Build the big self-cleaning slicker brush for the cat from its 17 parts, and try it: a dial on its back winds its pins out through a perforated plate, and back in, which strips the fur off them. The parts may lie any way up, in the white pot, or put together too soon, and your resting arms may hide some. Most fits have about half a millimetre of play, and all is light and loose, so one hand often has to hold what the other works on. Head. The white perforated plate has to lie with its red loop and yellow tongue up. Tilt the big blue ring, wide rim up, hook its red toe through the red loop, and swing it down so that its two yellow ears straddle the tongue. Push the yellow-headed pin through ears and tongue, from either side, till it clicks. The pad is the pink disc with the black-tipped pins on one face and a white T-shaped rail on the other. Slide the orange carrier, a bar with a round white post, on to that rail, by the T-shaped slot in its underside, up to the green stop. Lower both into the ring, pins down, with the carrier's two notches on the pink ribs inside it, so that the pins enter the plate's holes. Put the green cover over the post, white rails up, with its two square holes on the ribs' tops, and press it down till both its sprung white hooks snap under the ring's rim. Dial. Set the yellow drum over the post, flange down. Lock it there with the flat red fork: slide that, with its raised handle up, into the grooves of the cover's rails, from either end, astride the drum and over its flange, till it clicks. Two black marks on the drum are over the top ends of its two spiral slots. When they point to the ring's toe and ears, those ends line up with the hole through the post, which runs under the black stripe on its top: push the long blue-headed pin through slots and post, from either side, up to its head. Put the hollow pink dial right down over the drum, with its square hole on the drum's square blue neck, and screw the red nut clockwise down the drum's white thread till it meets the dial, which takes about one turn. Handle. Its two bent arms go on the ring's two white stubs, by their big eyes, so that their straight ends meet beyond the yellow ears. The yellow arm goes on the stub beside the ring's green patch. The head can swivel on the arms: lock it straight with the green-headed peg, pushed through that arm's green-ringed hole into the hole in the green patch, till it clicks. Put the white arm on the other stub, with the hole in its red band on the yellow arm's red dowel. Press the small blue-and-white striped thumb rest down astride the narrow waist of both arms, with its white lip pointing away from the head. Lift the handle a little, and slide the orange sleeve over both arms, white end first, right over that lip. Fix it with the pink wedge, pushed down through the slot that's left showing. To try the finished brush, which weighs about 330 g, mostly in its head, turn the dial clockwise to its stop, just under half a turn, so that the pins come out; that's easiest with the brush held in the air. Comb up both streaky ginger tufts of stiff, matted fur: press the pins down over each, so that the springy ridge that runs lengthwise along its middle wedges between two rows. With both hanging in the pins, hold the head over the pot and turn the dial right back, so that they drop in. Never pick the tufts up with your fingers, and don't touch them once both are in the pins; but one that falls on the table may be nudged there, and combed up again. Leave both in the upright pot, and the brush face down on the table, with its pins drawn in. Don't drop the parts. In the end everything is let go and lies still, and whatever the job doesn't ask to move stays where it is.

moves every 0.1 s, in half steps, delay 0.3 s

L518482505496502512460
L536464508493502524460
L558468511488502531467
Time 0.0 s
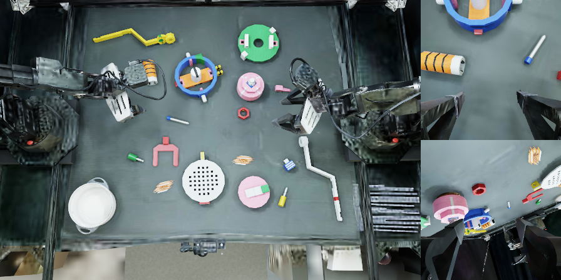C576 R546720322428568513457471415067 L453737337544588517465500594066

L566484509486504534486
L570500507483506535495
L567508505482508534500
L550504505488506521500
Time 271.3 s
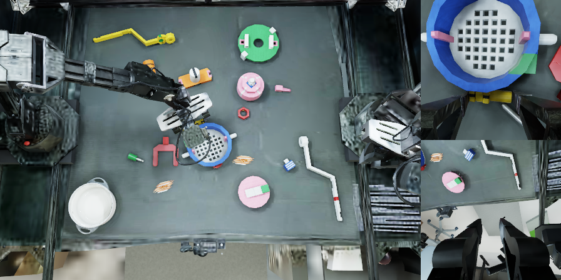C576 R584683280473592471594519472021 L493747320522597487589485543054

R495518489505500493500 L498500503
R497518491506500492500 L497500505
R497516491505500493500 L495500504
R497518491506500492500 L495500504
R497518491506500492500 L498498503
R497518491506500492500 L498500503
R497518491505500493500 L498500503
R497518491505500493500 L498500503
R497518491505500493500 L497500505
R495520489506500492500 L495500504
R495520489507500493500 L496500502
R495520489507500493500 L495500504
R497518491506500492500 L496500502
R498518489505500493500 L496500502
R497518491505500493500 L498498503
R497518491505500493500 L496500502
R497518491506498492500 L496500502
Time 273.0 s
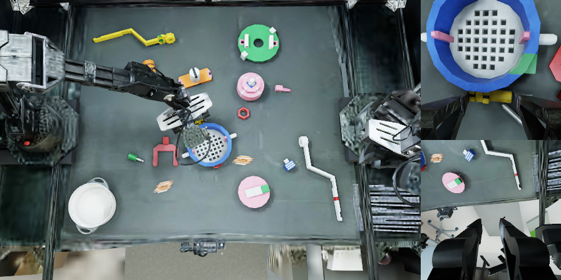C576 R584683280473592471594518472021 L493747320522597487589485543054

R497518491506500492500 L496500502
R495518489506500492500
R497520491507500493500 L496500502
R497520491507500493500 L496500502
R495518489505500493500 L497490501
R498518489506500492500 L499480502
R497518491506500492500 L509474508500506500490
R495518489506500492500 L519472515501512498490
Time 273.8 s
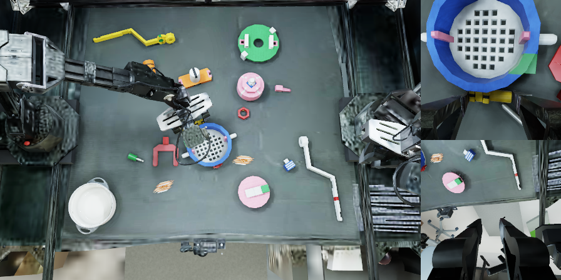C576 R584683280473592472594519472021 L492747320522597487589486543054

R497520491506500492500 L536476529501522496490
R497518491506498495500 L545484536501526496490
R497518491505498493500 L546494539498528499490
R497518491505500493500 L544498538498528499490
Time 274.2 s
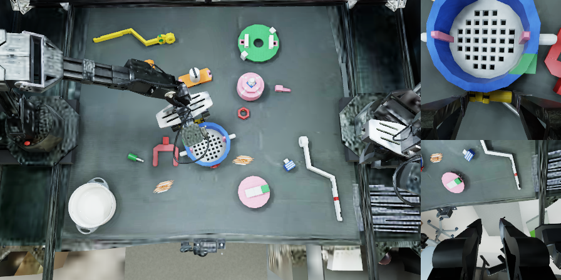C576 R584684280473592471594518472021 L494743322520597486593486535054

R497518491506500492500 L531498526498518499490
R497518491506500492500 L528498522498516499490
R496520492507500493500 L528498519498516499490
R495520489506500495500 L528500519498516499490
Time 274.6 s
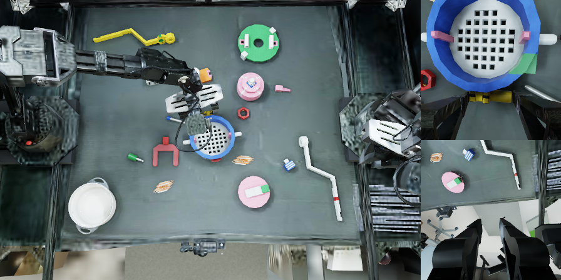C576 R584683280473592471594519472021 L500743328518597483597485519054

R495518489506500492500 L523498516500512500490
R497518491506500492500 L518502513500506500490
R497518491506500492500 L513506506
R497518491505500493500 L511508505499502497490
